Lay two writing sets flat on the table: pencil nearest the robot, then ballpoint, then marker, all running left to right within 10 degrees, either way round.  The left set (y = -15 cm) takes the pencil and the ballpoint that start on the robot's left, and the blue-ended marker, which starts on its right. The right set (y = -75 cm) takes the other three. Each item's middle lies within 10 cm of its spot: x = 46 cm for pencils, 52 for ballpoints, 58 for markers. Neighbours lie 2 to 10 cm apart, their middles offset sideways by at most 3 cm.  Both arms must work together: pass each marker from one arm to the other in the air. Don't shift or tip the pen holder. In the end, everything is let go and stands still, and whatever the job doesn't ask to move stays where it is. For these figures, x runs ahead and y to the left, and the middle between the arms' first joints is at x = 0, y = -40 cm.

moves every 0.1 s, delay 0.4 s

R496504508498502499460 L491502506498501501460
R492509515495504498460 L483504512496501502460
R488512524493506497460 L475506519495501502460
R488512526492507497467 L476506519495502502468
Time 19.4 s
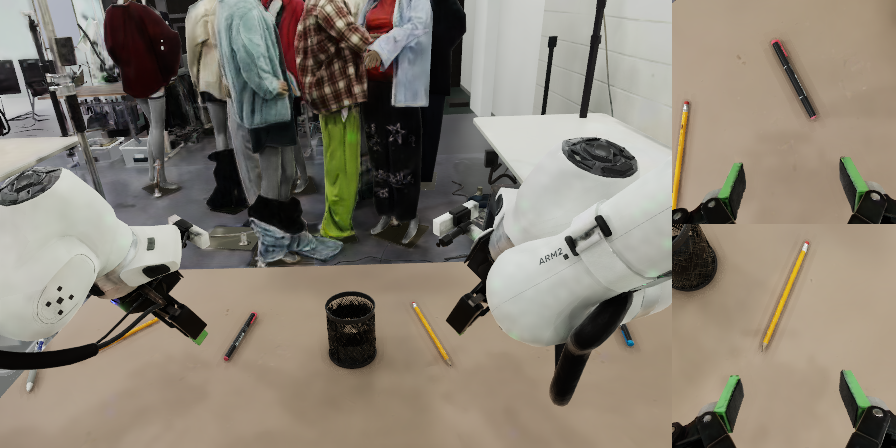C525 R545611404484587547580483558080e587499283 L432614408518588543581512443079e383500292

R489510523492508498476 L474507519494502502477
R490509520492508498485 L474506520494502502486
R491508517492507498494 L474506520494502502494
R492508516492507498500 L474506519494502502500
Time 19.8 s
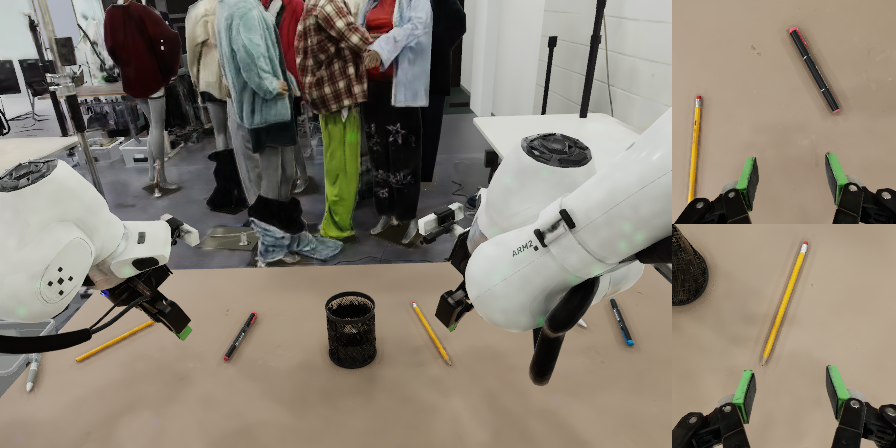C525 R541616411490591539584486553051e583500292 L422617414515591537580511440050e383500297

R493506515492507499500 L476505518494502503500
R494506513492507499500 L478504517494502503500
R494504511492508499500 L481504515494502503500
R494504509492508499500 L482504513494502502500
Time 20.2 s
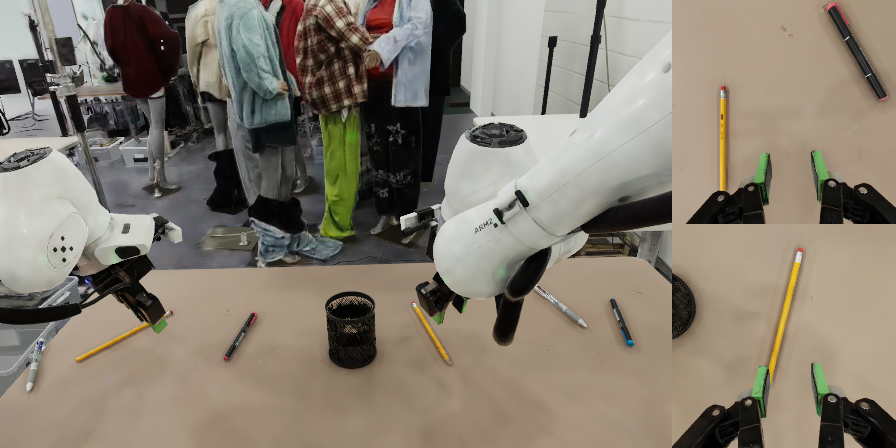C525 R538619418496595530588490546036e581502304 L412619421513595530578509438035e384500304

R495503508492508500500 L485503511494502502500
R496503508491508500500 L487503510495501503500
R496503507491508501500 L489502509495501503500
R496502506492507501500 L490502508494501503500
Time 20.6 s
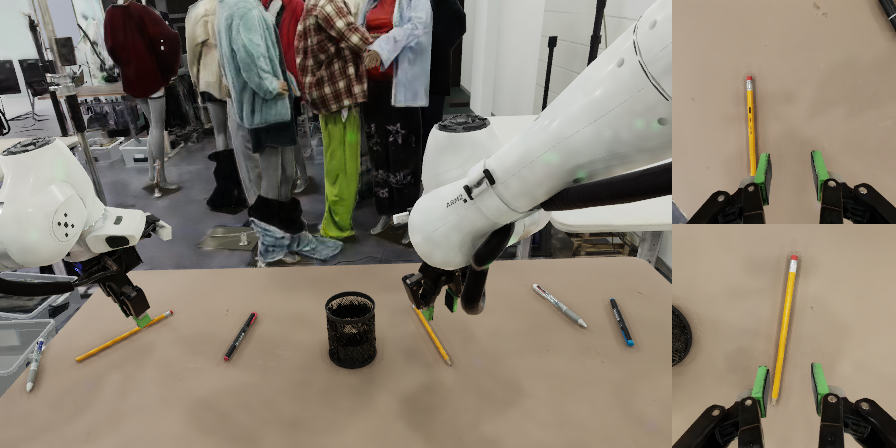C525 R535622423500598518593494535036e579506314 L402622428509598520576506435035e386502312

R498501503495504500500 L494501505496501502500
R499500503496504500500 L495500505497501502500
R498501503496504501500 L494501503496501502500
R498502504497503501500 L494500504496501502500
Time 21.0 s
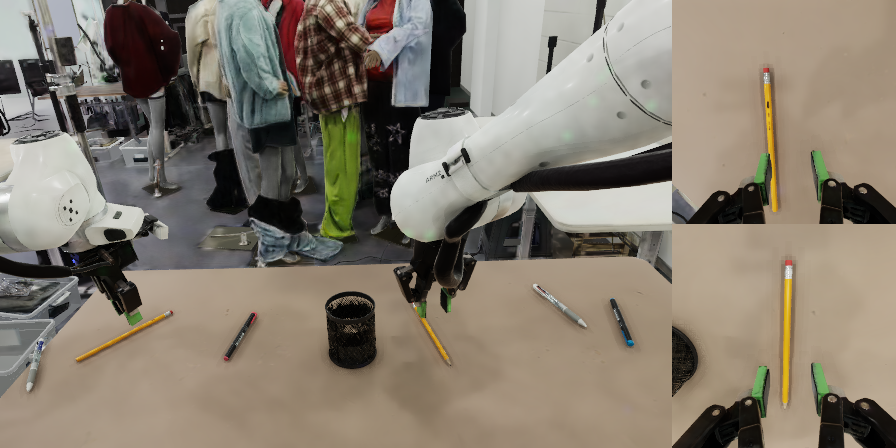C525 R533624425500600505597499525036e578509321 L397623431506599512574504433035e387504318

R499501502 L495501505496501502500
L495501503495501502500
L495500503497501502500
L496500504497501502500
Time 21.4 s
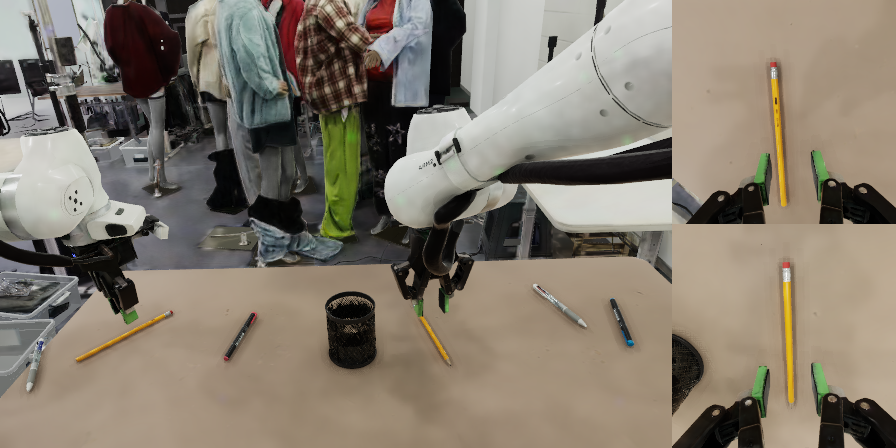C525 R533624427500600500598500520036e577511324 L395623433503600507573502432035e388505322

L496501502497501502500
L497500503
L498500502
hold
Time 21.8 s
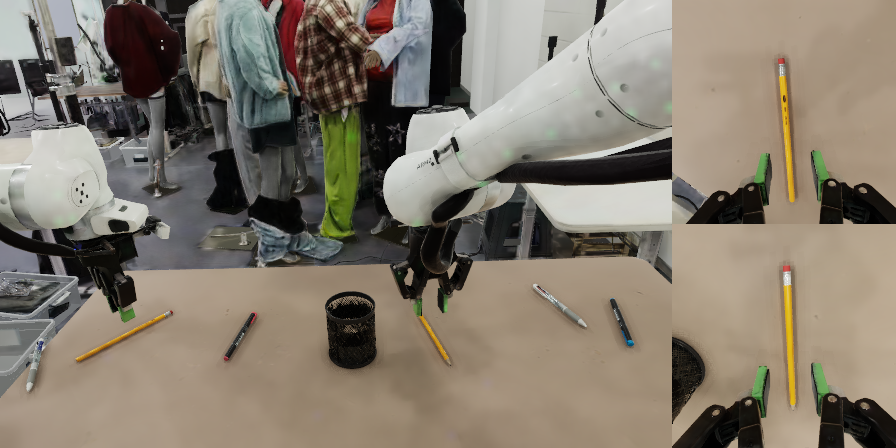C525 R533624427500600500598500520036e577512325 L393624434501600502573501431035e389507325

hold
hold
hold
hold
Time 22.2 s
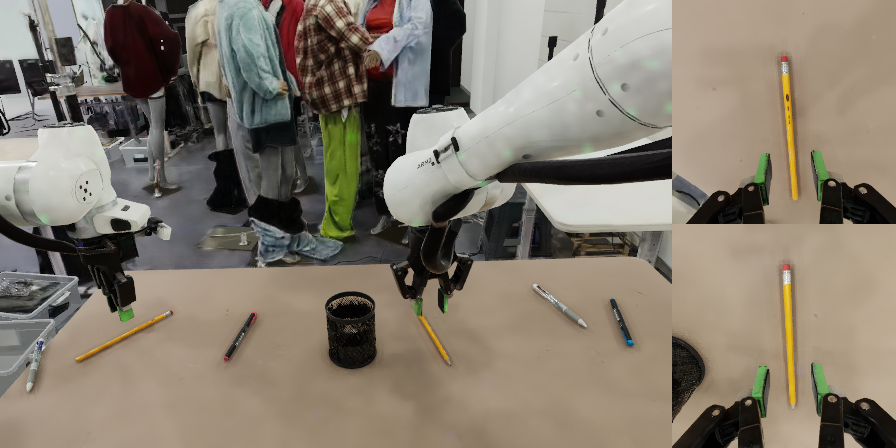C525 R533624426500600500598500519036e577512325 L392624434500600500572500431035e390508327

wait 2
R500507500 L500506500
R501514500 L500513500
R500518501 L500518501
R500516502 L501517502
R499512502 L502513502
R500511502 L501511502
R500511502 L501510501
R500510502 L501509501
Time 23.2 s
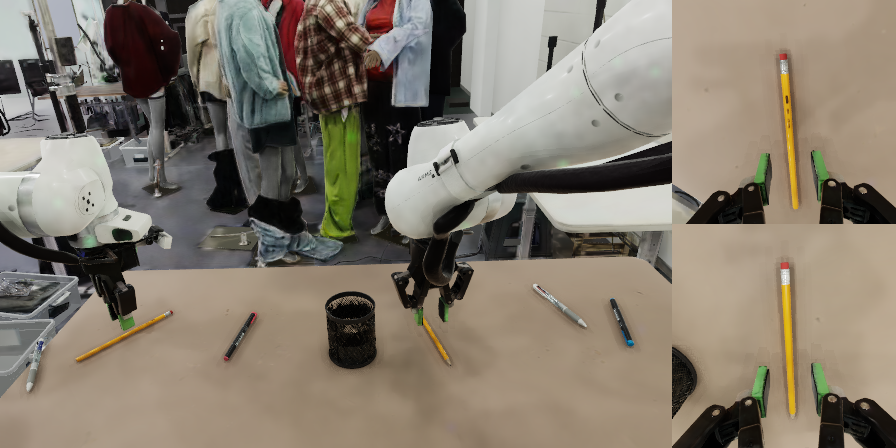C525 R533630426499600500598501519036e577513327 L392630434499600500572500431035e391508329

R500507501500500499464 L501507501500499499464
R500505501500500499464 L501506502500499499464
R500503502500500500466 L500504502500500500467
R500502502500500500475 L502502502500500500476
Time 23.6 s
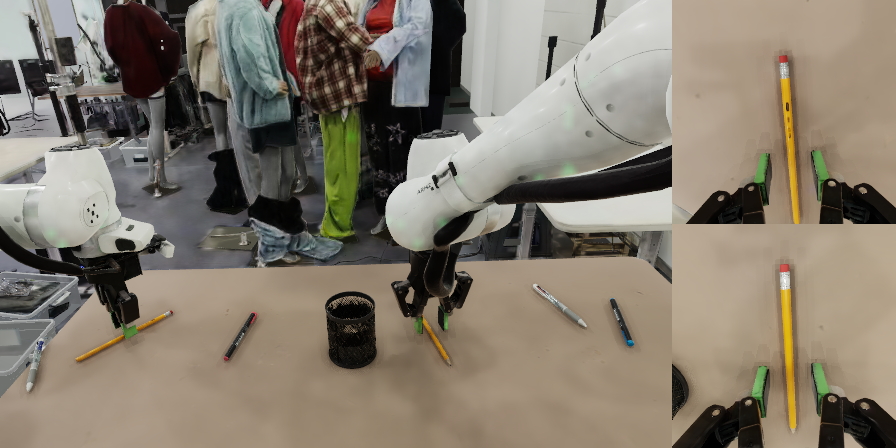C525 R533634426499600500598501519036e576514328 L392633434499600500572500431035e391509330

R499502502500500500484 L501501501500500500485
R499502501500500500493 L501502501500500500493
R499501501500500500494 L500501501500500500494
R499500501500500500494 L500499501500500500494
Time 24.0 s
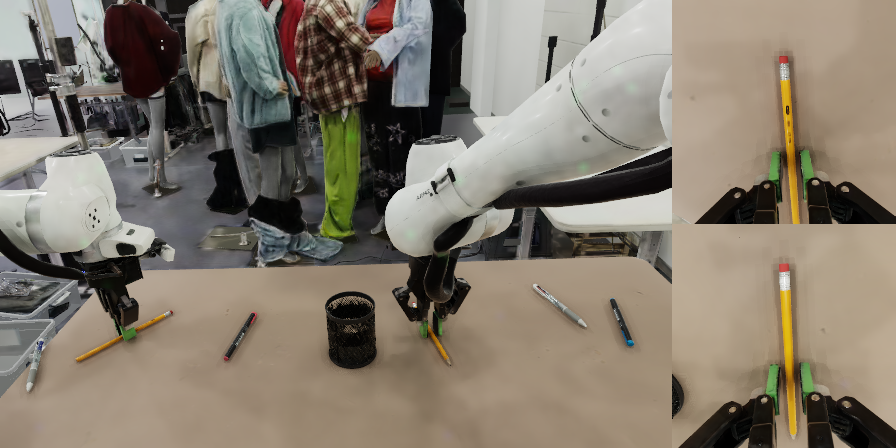C525 R533635426500600499598500519007e576515329 L392635434500600500572500431006e391510331

R499491501 L501490501
R499481501 L500480501
R500471500 L500471500
R500468499 L500470499
R500482500 L501483500
R500496500 L501496500
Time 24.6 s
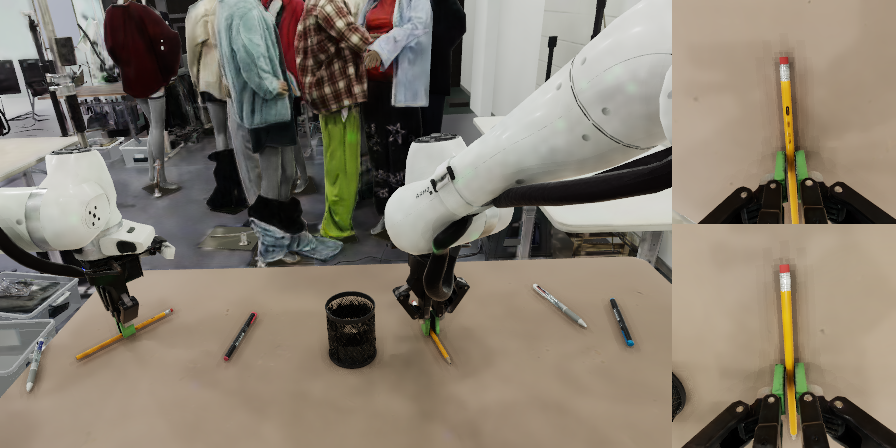C525 R533632427500600500598500519007e576514328 L392631435500600500572500431006e391509330

R500504500 L500504501
L500502501
hold
hold
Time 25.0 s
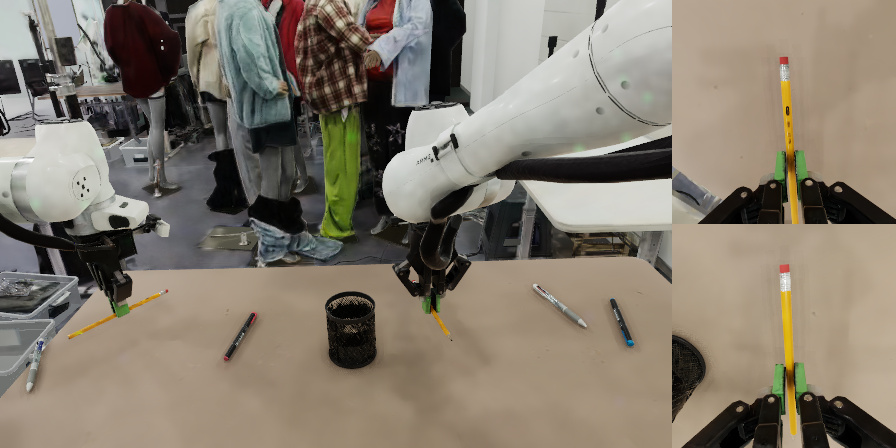C525 R533624426500600499598500519007e577512325 L392623434500600500572500431006e389507326

hold
hold
hold
R508500495500494500494 L508500494500505500494
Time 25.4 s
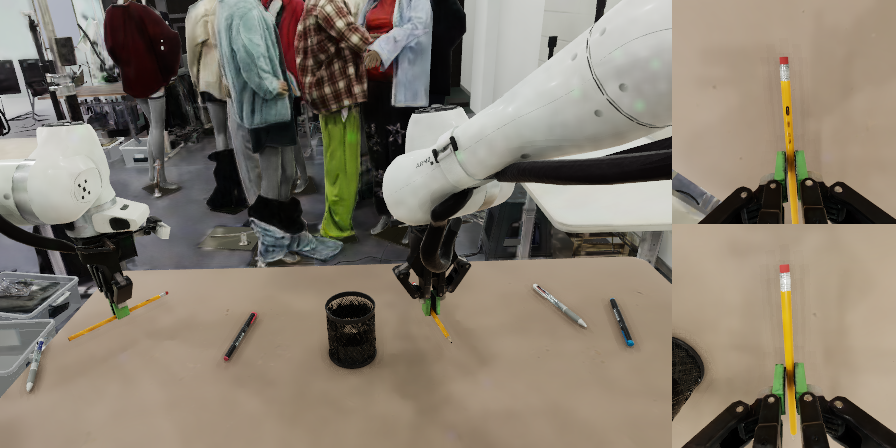C525 R533624426500600499598500519007e577512325 L392624434500600500572500431006e390507326

R517499490500488500494 L516500487500509500494
R524499486501485500494 L524499480500512500494
R524498484501483501494 L524498478500514500494
R523500483500482501494 L524499478500514500494
R524499484500482501494 L524499479501514500494
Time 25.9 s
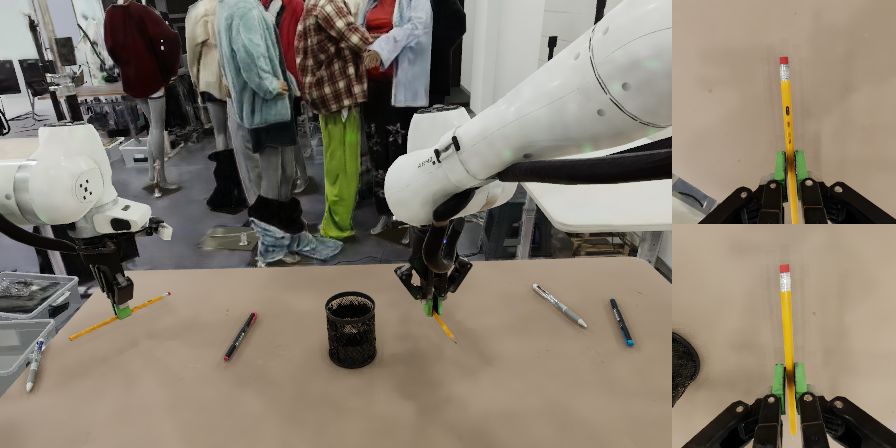C525 R535624425500600499597500526007e577511324 L394624433500600499569500428006e390507325

R524499485500483500494 L525500479501514500494
R524499484500483500494 L525499478500514500494
R524500484500482500494 L524500478500514500494
R524500485500482501494 L524500479500514500494
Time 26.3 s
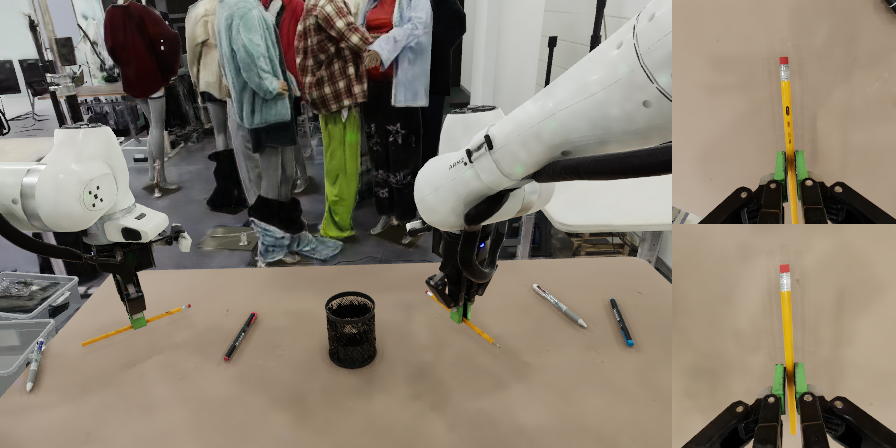C525 R547623418500600500585500553007e581506316 L406623423500600500550500414006e389504318

R524499485500482501494 L524502479500515500494
R524499485500483501494 L525504479500515500494
R524500484500483501494 L521508481501514500494
R524501484500482500494 L518511483501514500494
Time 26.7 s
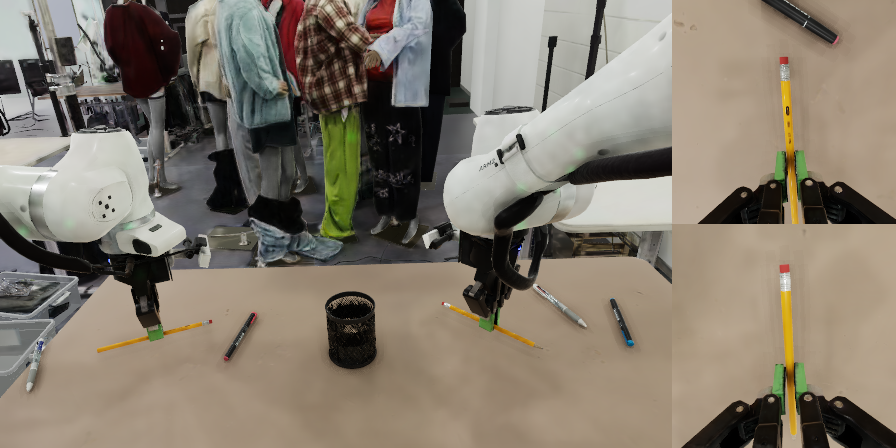C525 R556623413501600500570500572007e583504309 L416623415500600500533500406006e389502313

R524503485501482500494 L512514489500514500494
R524504485501482501494 L508516494500513500494
R522509486500482501494 L503516499500507500494
R519512488500483500494 L501514499
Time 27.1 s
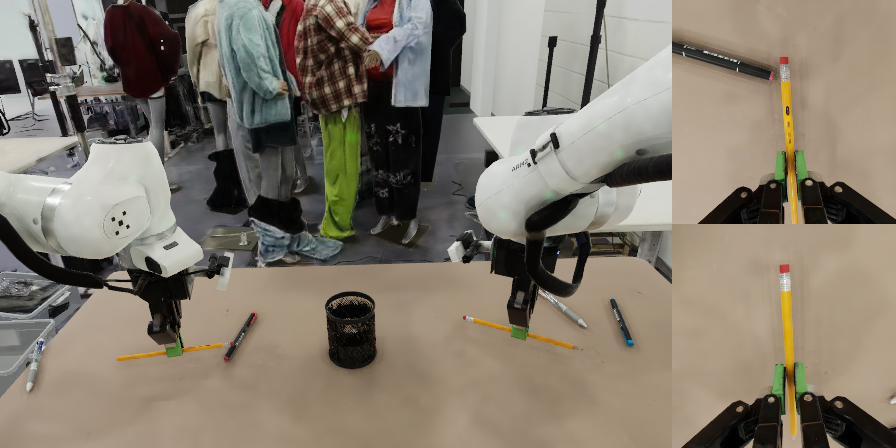C525 R566623406500600499548501588007e585502302 L426625407500600500511500401006e390502310

R512515493500483500494 L501510500
R508516495500484500494 L501509500
R504514499500491501494 L501507500
R501513501 L500505500
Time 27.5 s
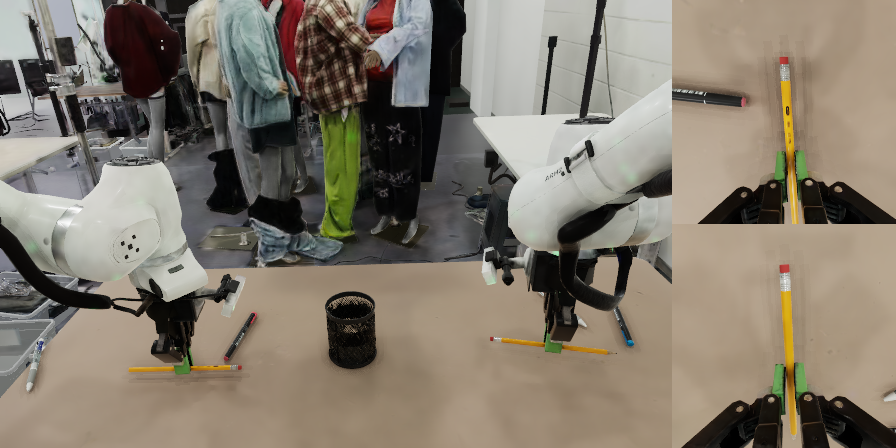C525 R576625400500600500522500598007e586501298 L429631404500600500497500400006e391502312

R499510501 L500502500500501499519
R499508500 L500501500500501500519
R500506500 L500500500500501500518
R500504501 L500500500500500500509
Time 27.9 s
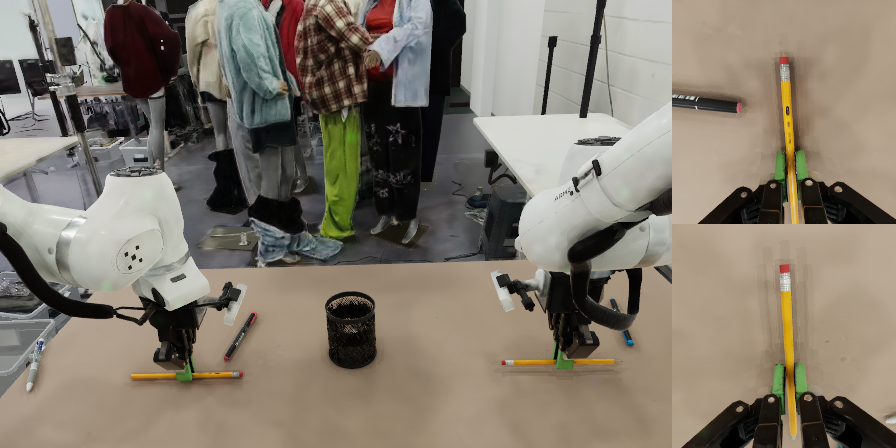C525 R579631398500600499504501600007e586501299 L429634404500600500497500400006e392503313

R500503501500500500519 L500491500
R500502501500500500519 L500483500500498500500
R500500501500500499518 L500479500500490500511
R500499501500500499510 L501482501500484500511
